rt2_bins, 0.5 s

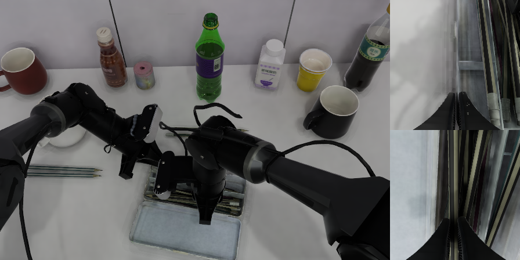R 283 -13 40, -1 3 -100, 99 -11 -1, 6. L 372 81 28, -15 -65 -75, -98 20 2, 2. Camera 5 1 713, 55 1 -84, 0 -100 -1

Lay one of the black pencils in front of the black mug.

0 127 123 136 128 128 128 255 128 128 128 128 128 128 255
